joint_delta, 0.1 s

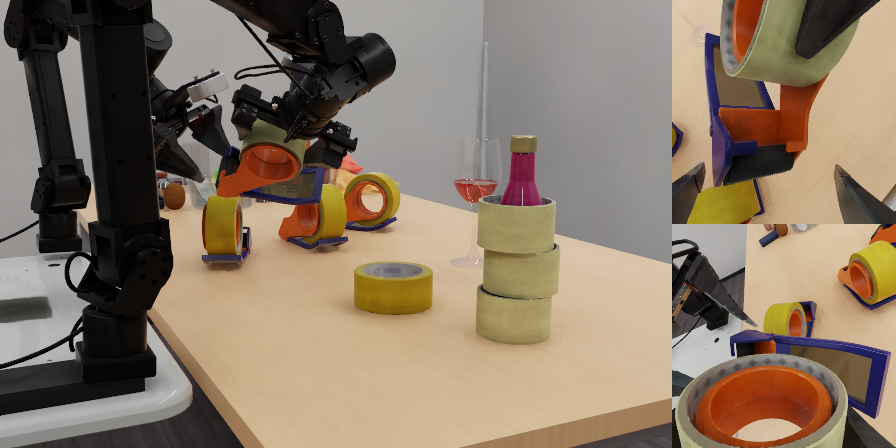R joints 19 84 66 -45 -58 -36, 254 -62 201, -9 88 -46, 90 -12 -41, 85. L joints -70 71 54 -33 -27 -8, 191 18 174, 60 -39 -70, -70 -67 -23, 87. Camera -103 -1048 288, 41 89 -18, 91 -42 0

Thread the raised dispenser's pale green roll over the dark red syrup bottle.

R503524530454513507459 L446522470559368518501
